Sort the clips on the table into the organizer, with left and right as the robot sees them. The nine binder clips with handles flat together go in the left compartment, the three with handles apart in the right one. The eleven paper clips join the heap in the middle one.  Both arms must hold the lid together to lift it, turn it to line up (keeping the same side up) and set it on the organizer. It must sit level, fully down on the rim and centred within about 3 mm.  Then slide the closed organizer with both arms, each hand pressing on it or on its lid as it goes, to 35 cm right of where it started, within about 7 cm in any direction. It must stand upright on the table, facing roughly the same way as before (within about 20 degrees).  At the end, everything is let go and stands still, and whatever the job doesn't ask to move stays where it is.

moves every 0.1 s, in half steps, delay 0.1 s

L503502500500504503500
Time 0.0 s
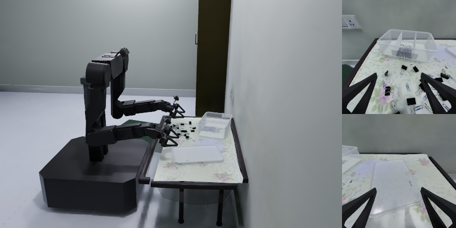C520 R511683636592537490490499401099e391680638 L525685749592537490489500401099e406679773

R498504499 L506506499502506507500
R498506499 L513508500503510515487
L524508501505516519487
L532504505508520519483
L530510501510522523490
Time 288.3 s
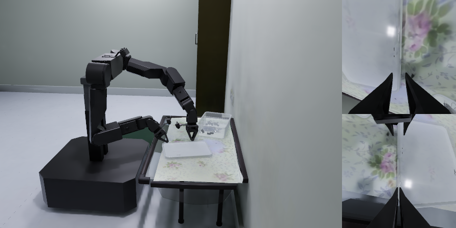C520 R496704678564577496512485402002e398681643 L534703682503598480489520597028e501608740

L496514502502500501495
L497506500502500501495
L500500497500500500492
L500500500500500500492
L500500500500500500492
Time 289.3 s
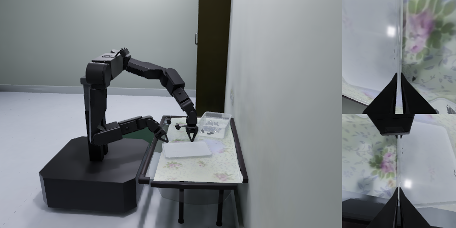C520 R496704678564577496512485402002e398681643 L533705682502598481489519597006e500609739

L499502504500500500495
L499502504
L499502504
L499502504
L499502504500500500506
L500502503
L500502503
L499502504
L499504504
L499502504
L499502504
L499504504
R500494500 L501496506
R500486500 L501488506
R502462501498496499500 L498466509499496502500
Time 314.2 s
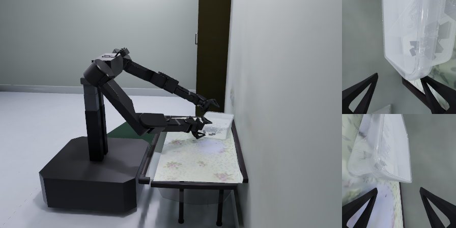C520 R561689694586530540538409487095e466647625 L584688770574539446461591513095e485625796

hold
hold
R501502506 L498500493
R504502511 L497502488
R509502525 L493502474497504500500
R511502534 L487504464
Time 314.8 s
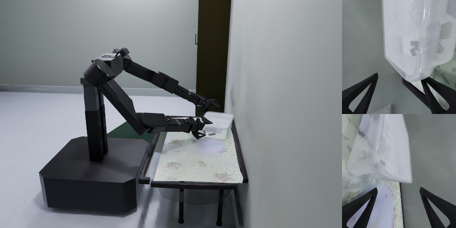C520 R562689695586531540539409487095e467647626 L584688769574539446461591513095e485625796

R512504533 L485508458496512502500
R510506523 L479512455492520504500
R504506498 L481518450493518505500
R494502488 L482516432491520505500
R487500462 L478514406491524505500
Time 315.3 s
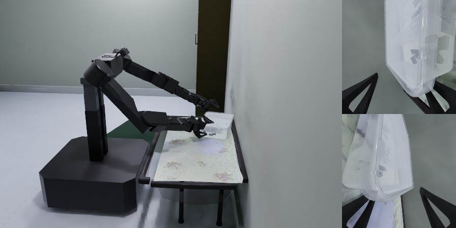C520 R565690698586531540539409486095e469647631 L582688763569537438462592513095e486625794

R481500437 L476514382489522504500
R484500446 L476512392491520505500
R483496451 L473510395491520505500
R476496456506496499500 L473508402492520504500
R476496466506496499500 L476508407492518504500
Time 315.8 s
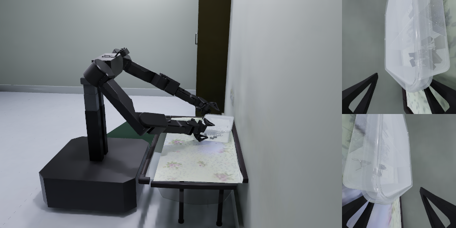C520 R564689685587531539538408488095e466645621 L580689750561536430462591513095e488627789

R478498450 L473506392490520503500
R476496443 L473504389490518503500
R478496457 L473504402492516504500
R480496448 L469504394493516502500
R478494444 L469504391495514503500
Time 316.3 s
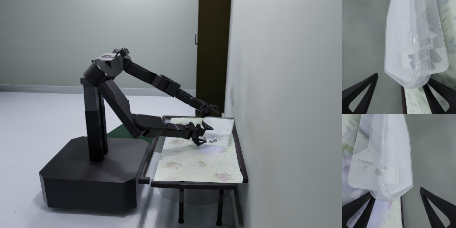C520 R560690671586531540538408489095e461644611 L578689735556534424462591513095e489628784

R477494451 L468504396495514503500
R480496441e463502460 L464502387493516502500
R477496439e461502459 L464504387493514502500
R477496449 L465502396493512502500e498522470
R478494444 L462502391493514502500e498524468
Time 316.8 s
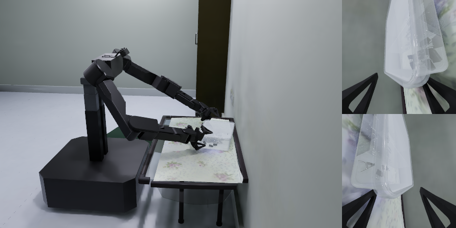C520 R557690656586531540538409487095e454643602 L576689720552534422462591515096e490629780

R477494439 L463500389488510503500
R480496448 L461504398489510504500
R479496445 L458504395492510504500
R477498441 L459506394492510504500
R479498445 L457506397492512504500
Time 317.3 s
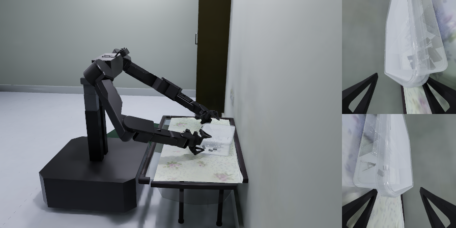C520 R553689641586531541538408488095e449640594 L573689705551534421462591514096e491631773

R482498440 L456506391492512504500
R480498438 L456506391492512504500
R482498445 L458506401492512504500
R482498442 L457506400493512505500
R480498441 L459508404495510503500
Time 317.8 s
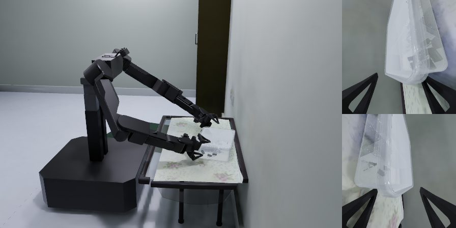C520 R550689625586531540538408488095e444636588 L570689689548532418462592513096e492633765

R485498455 L462506419495510503500
R485496458 L466506443495510503500
R484494465 L476504469495508503500
R477490464 L482500496498504503500
R473486453 L486496514
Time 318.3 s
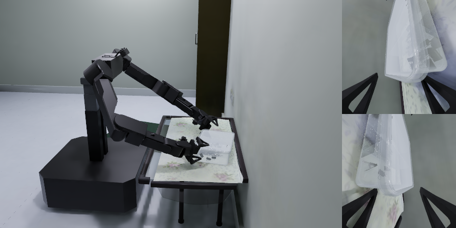C520 R547689616586530542539409487095e440634584 L568689680545531416462592513096e492633761

R452476454 L471482533
R439466467 L462478554
R426452490 L444468558
R423444508e421468455 L425466543
R436450513e435476466 L427474519495506503500
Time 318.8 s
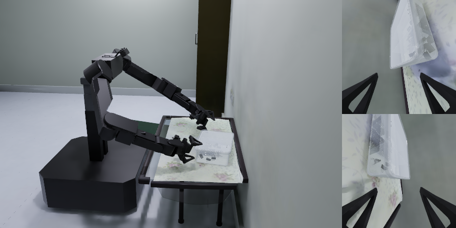C520 R535683610586531540539409487095e430629577 L561681688545531416463592515096e490631775

R454462512 L441482510495506503500
R478478505 L467498507
R487486497 L481508511
R492494491 L492516514
R493494489 L493516515
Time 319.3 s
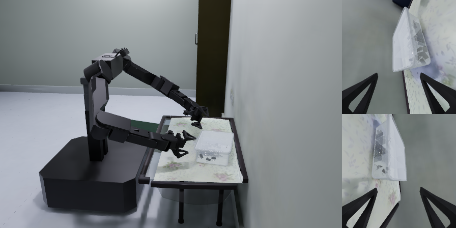C520 R529678613586530542538408487095e423626573 L553676688542530414464592514096e488631784

R493494489 L493516515
R491494488 L494512511
R493496492 L498504506
R497496498
hold
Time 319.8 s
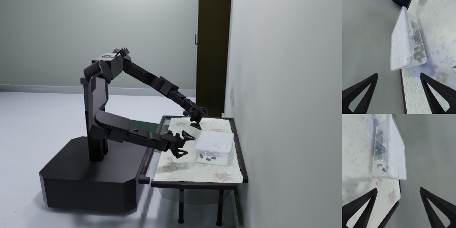C520 R528678611586530541538408487095e422626573 L553678690542530414462591514096e487632785

hold
hold
hold
hold
hold
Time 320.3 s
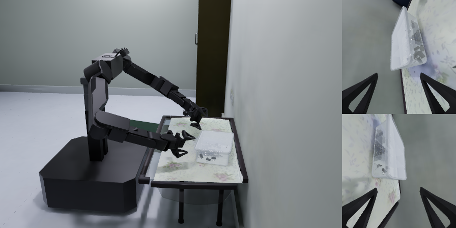C520 R528677612586530541538408487095e422626573 L553678690542530415462591514096e487632786

hold
hold
hold
hold
hold
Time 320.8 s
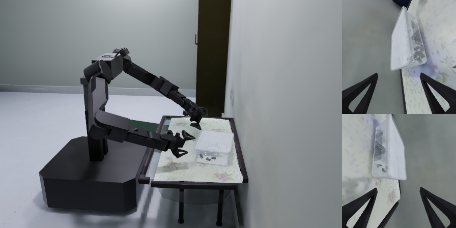C520 R528677612586530541538408487095e422625573 L553678690542530414462591514096e487632786

hold
hold
hold
hold
hold
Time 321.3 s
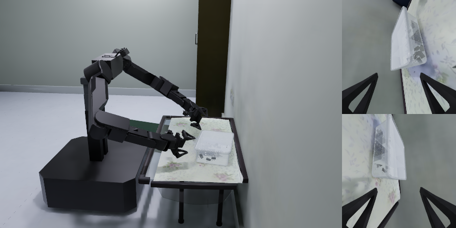C520 R528677611586530541538408487095e422625573 L553678690542530415462591514096e487632786

done
